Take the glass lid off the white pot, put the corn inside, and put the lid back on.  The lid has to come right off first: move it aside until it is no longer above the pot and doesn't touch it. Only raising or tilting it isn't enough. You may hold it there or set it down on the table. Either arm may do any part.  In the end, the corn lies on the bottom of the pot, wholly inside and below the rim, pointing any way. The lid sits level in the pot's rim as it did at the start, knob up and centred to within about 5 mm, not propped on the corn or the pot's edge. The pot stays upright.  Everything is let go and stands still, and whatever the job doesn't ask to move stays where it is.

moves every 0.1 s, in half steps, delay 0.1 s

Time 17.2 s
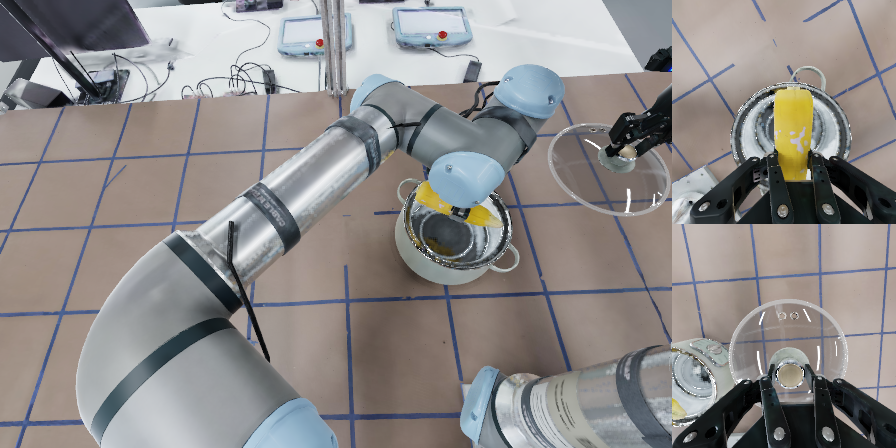C565 R639637352500600500600500497046 L558653328500600500546500589040

L510508498
L504508500
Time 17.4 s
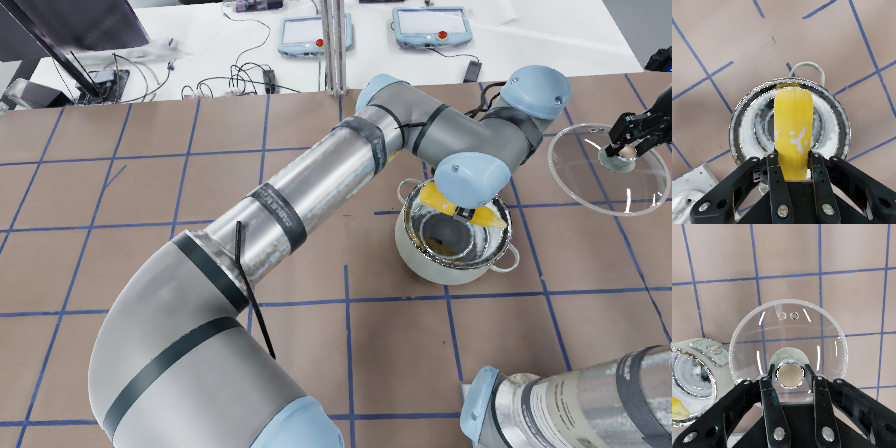C565 R639637352500600500600500497046 L559653328500600500546500589040

L502506500
L500504500
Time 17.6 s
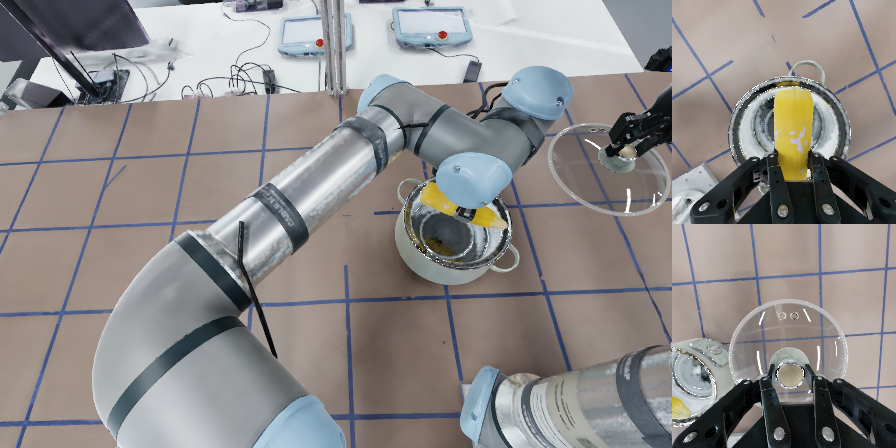C565 R639637352500600500600500497046 L559653328500600499546501589040

hold
hold
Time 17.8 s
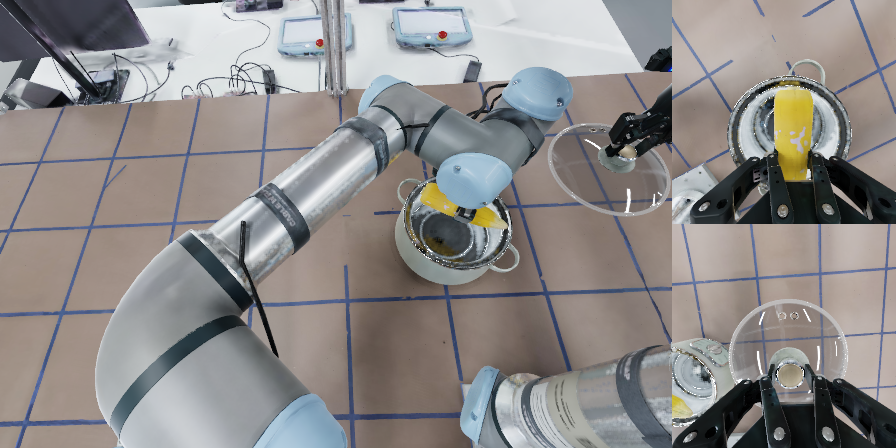C565 R639637352500600500600500497046 L559654328500600499546501589040

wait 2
L500512498
L500524496
L502554494
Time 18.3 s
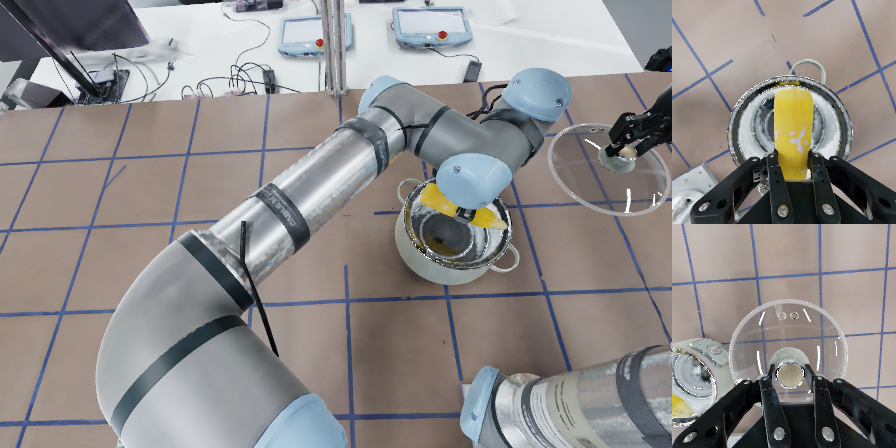C565 R639637352500600500600500497046 L559654328500600499546501589040

L502584494
L502610494
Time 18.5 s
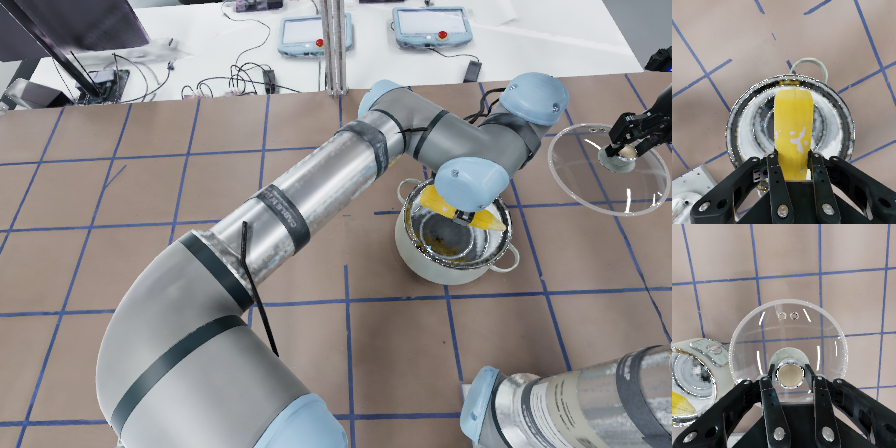C565 R639637352500600500600500497046 L559658328500600499546501589040

L502628496
L500620498
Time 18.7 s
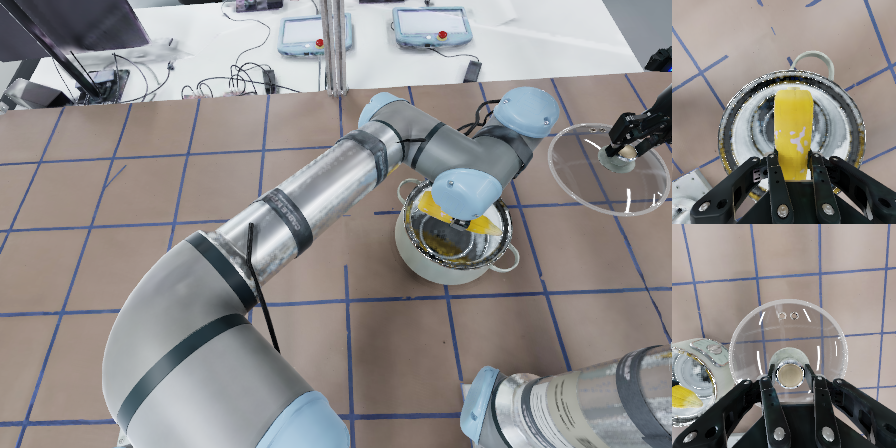C565 R639637352500600500600500497046 L559664328500600499546501589040

L500608498
L500584498
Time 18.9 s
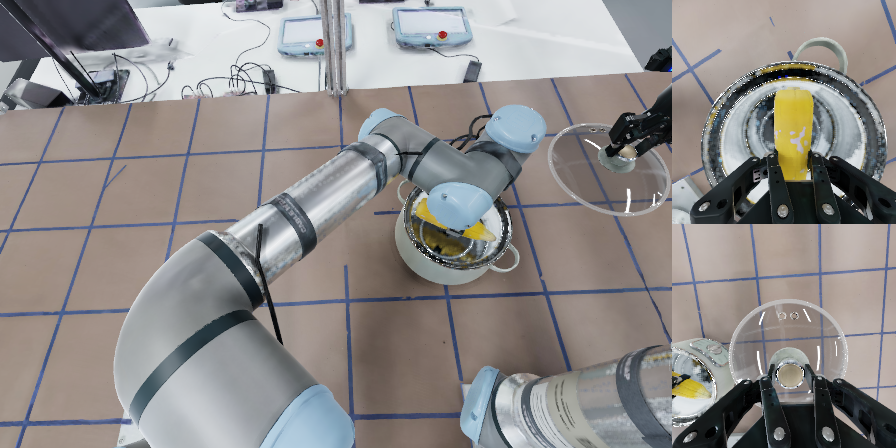C565 R639637352500600500600500497046 L559672327500600499546501589040

L500566500
L500544500
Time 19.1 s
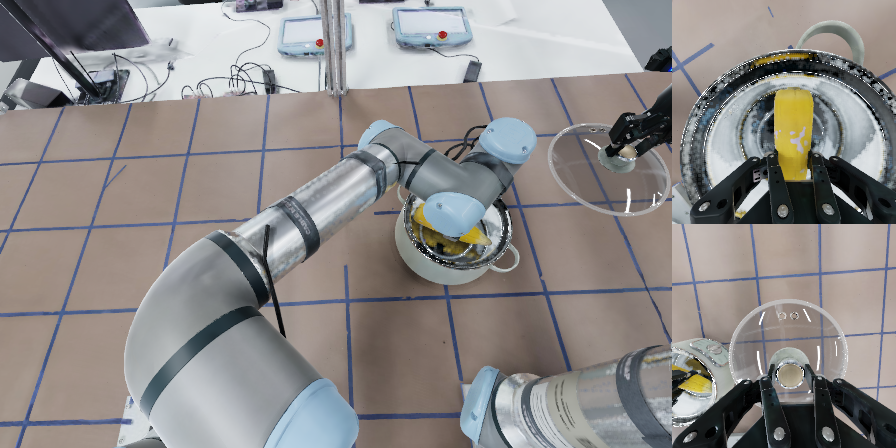C565 R639637352500600500600500497046 L559677327500600499546501589040

L500526500
L500514500
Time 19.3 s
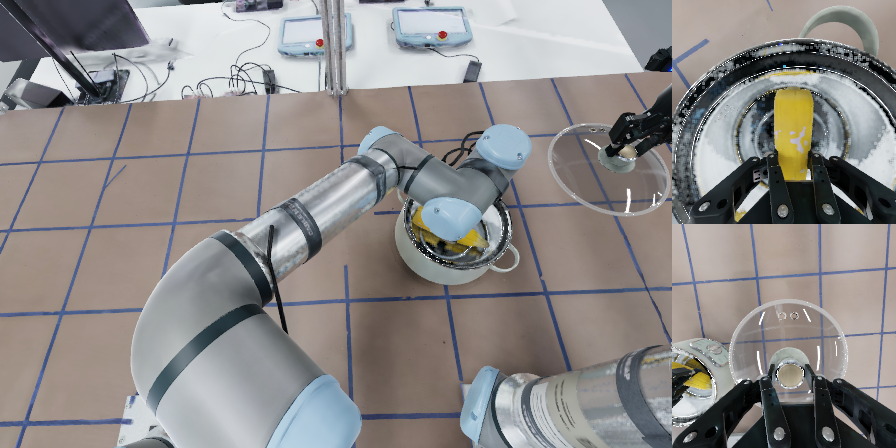C565 R639637352500600500600500497046 L559679327500600499546501589040

L500508500
L500504500
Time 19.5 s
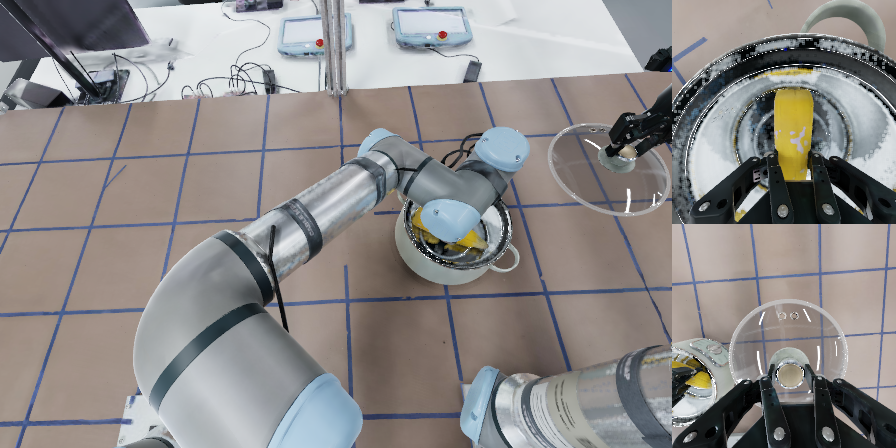C565 R639637352500600500600500497046 L559680327500600499546501589040

hold
hold
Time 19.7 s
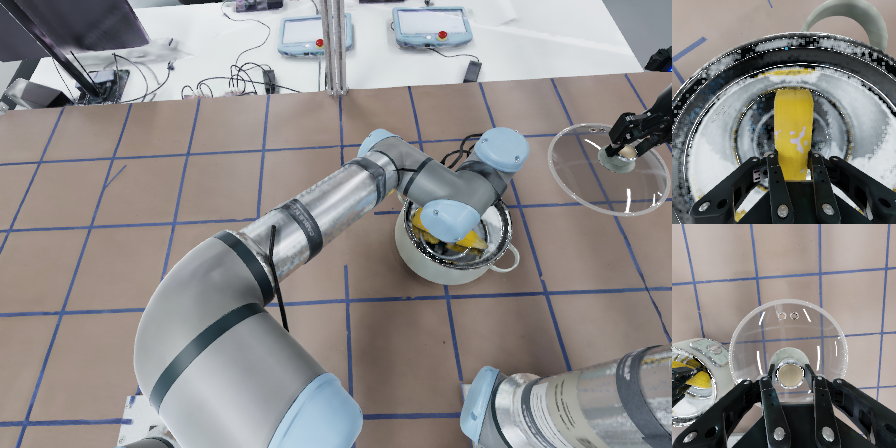C565 R639637352500600500600500497046 L559680327500600499546501589040

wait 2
L500500500500498500527
L500498500500498500527
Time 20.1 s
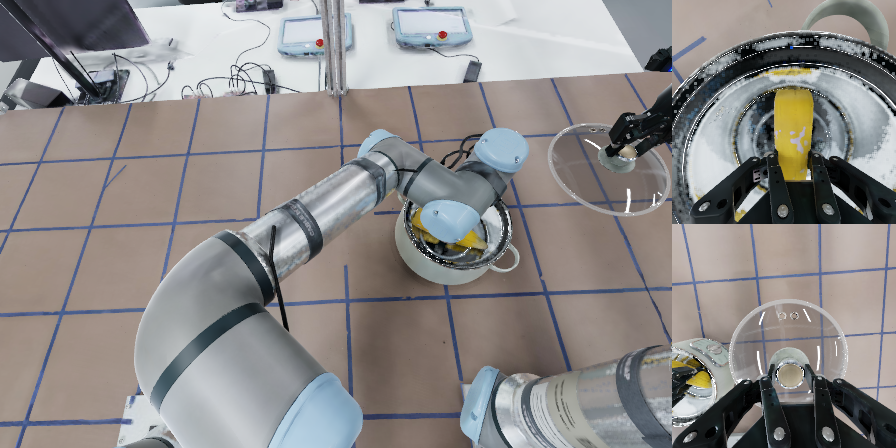C565 R639637352500600500600500497046 L559680327500600499546501589040

L500498500500498500527
L500498500500500500527
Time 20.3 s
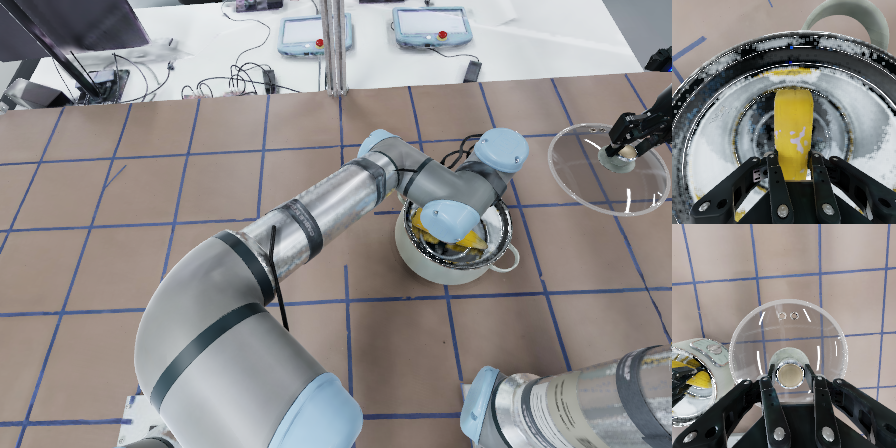C565 R639637352500600500600500497046 L559680327500600499545501589044

L500484500500500500522
L500470500500500500506
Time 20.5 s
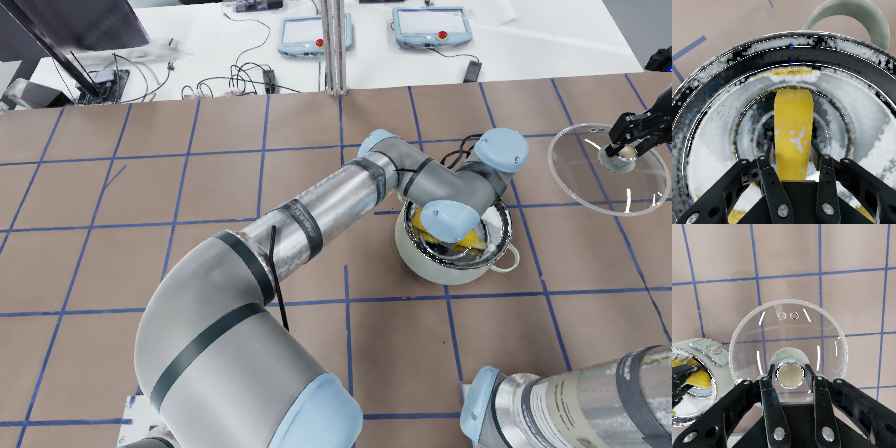C565 R639637352500600500600500497046 L559680327500600499545501589066

L500438500
L502406502
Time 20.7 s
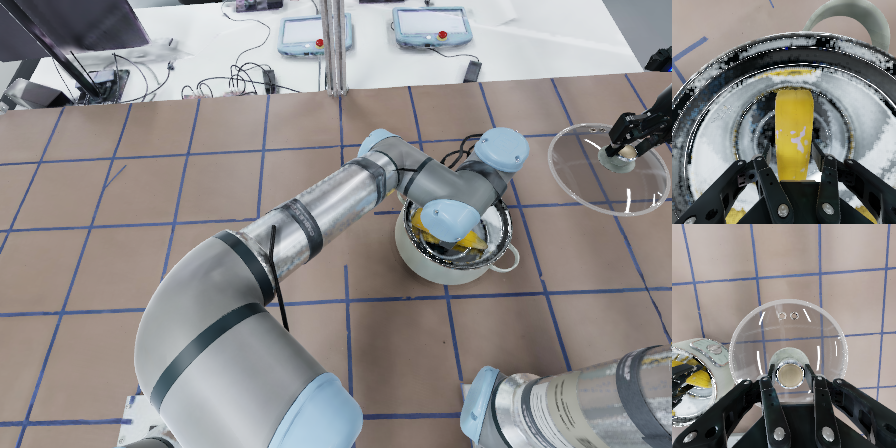C565 R639637352500600500600500497046 L559679327500600499545501589066

R486500496 L502366502502500500519
R474500492 L502336500502500500519
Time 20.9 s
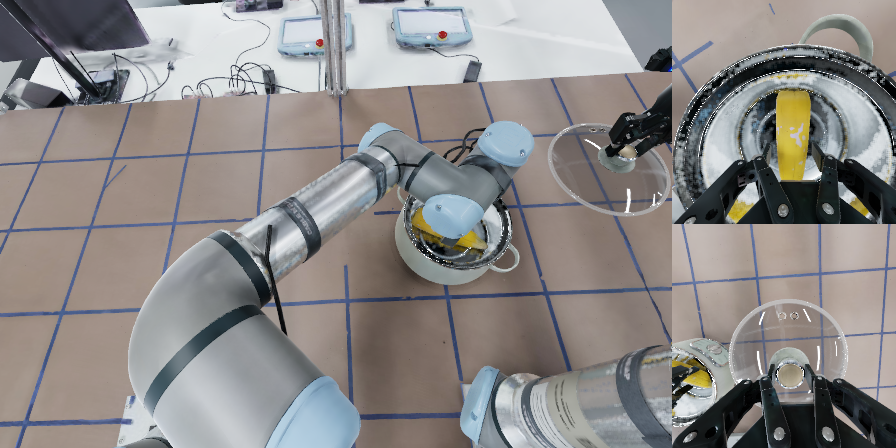C565 R639637352500600500600500497046 L559673327500600499545501589066

R436500479 L484324496502500500519
R400498469 L468322492500500500519
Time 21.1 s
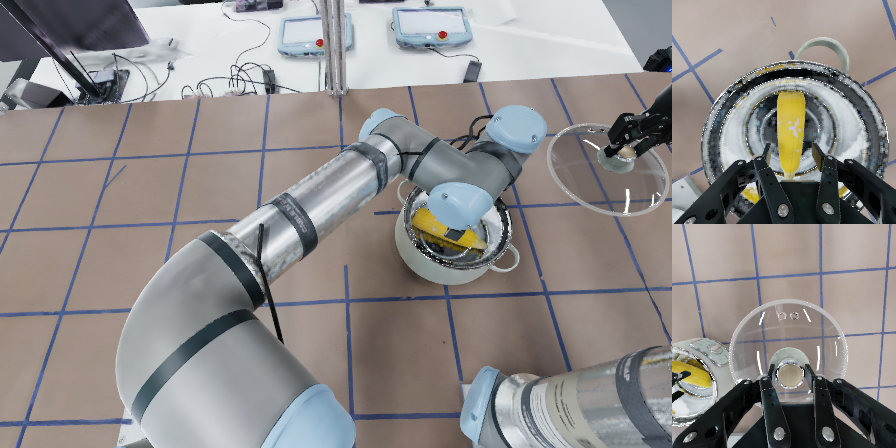C565 R637638352500600500600500497046 L559663327499600499545501589080

R362498459 L424352479500500500506
R334498451 L386384471
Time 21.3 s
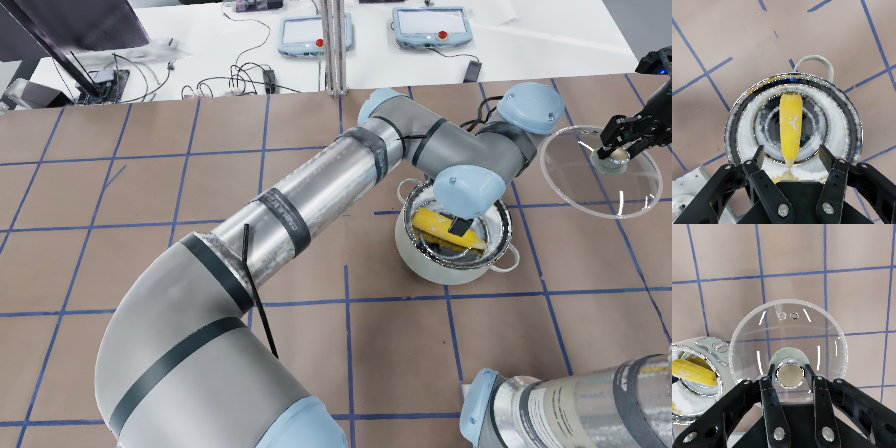C565 R630637350500600500600500497046 L557653327499600499545501589085

R316500444 L344420461
R304500440 L314448450
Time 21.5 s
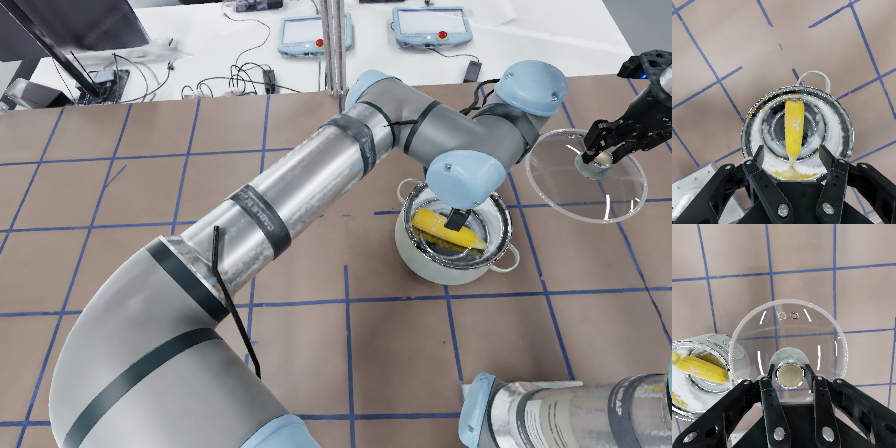C565 R623637348500600500600500497046 L552648325499600499545501589085

R301500438 L294464446
R299500438 L284474442
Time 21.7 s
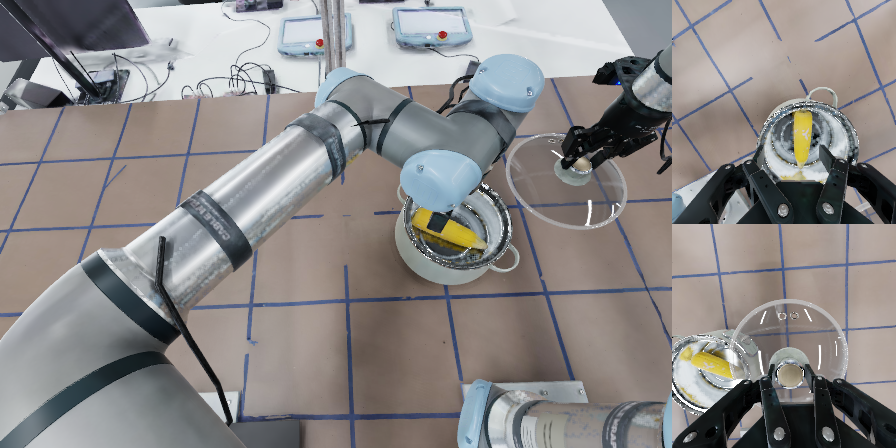C565 R608637343500600500600500497046 L538644322499600499545501589085

R297500438 L280480440
R297500436 L282484440
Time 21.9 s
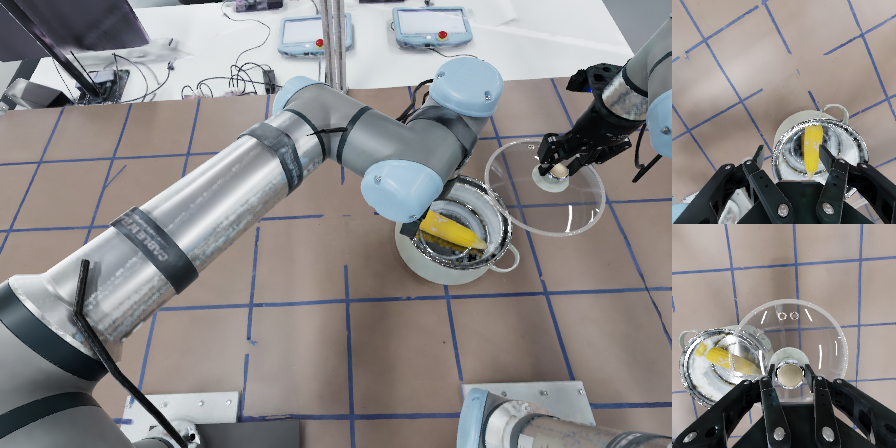C565 R596637340500600500600500497046 L525643319499600499545501589085

R301500438 L302486444
R305500438 L322488451
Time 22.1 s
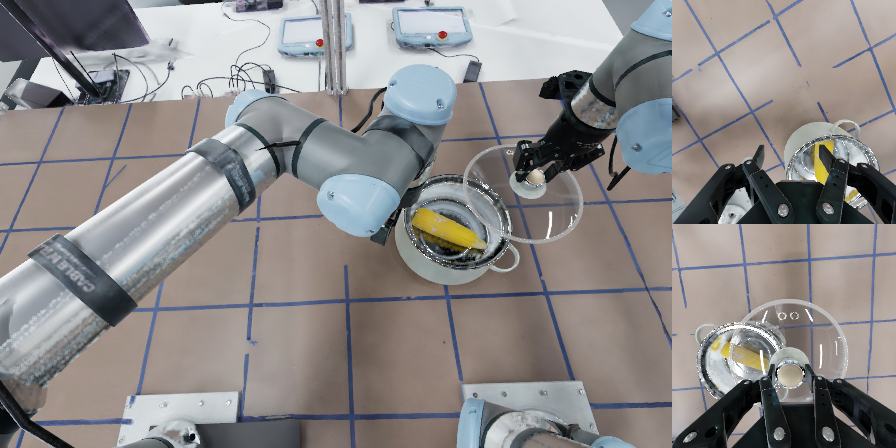C565 R584637336500600500600500497046 L512642315499600499545501589085

R328512447 L362492461
R352524453 L396494471
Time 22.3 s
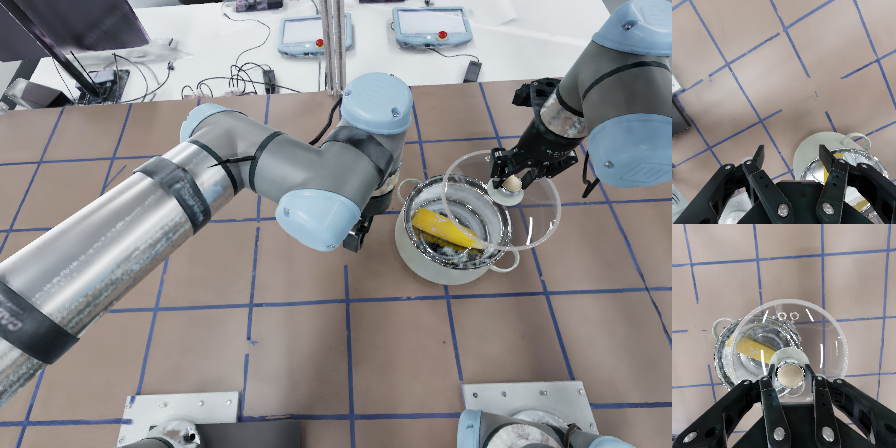C565 R572637333500600500600500497046 L502641312499600499545501589085

R394544465 L434496481
R430560475 L462496490
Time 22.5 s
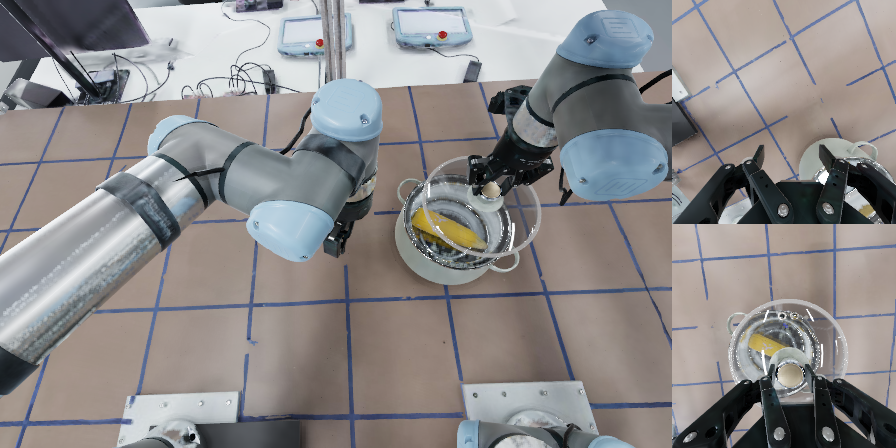C565 R564639330500600500600500497046 L496641311499600499545501589085

R460560486 L480496496
R480556492 L490496498
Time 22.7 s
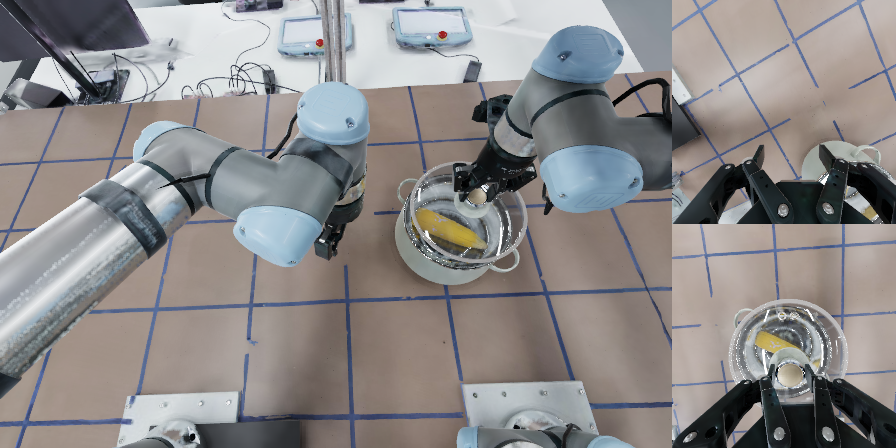C565 R561641329500600500600500497046 L495641310499600499545501589085

R490540494 L494496500
R496526496 L498496500
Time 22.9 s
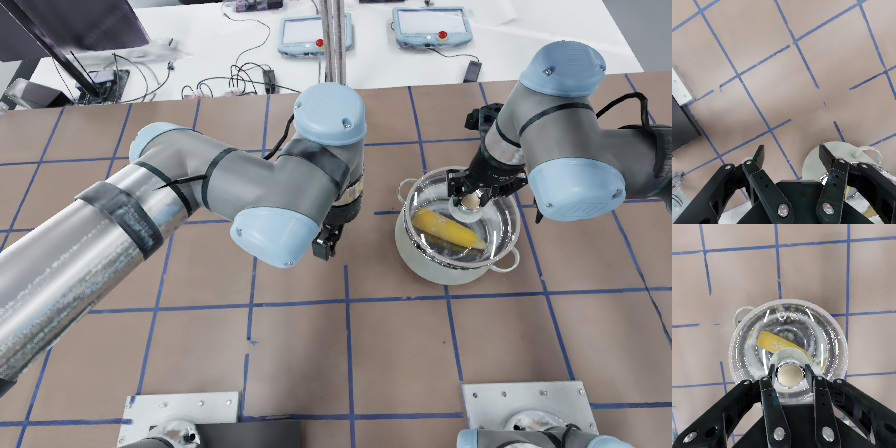C565 R559646329500600500600500497046 L494641310499600499545501589085

R498516498
R498508498
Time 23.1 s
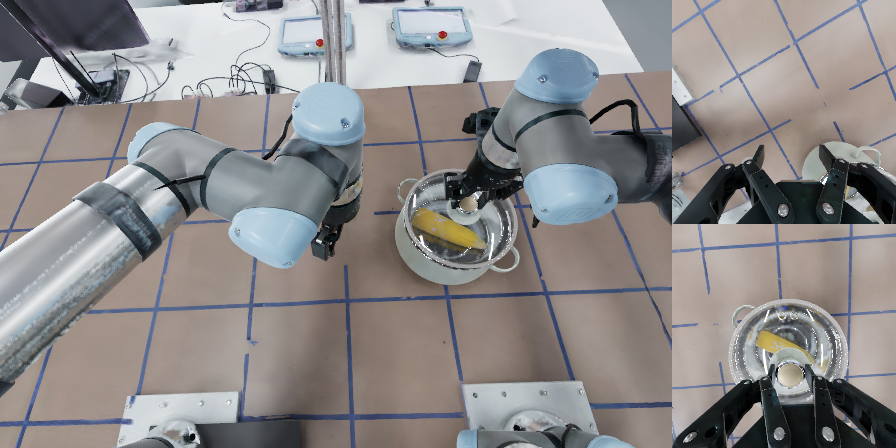C565 R559647329500600500600500497046 L494641310499600499545501589085

R498506498
hold
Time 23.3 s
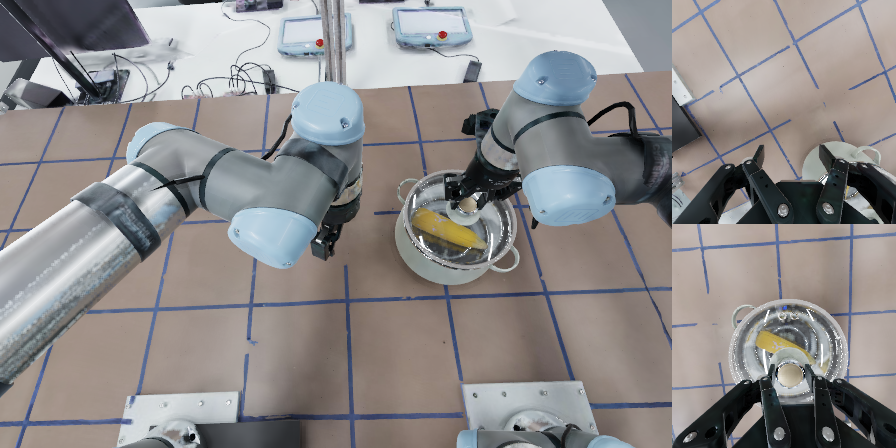C565 R559647329500600500600500497046 L494640310500600499545501589085

hold
hold
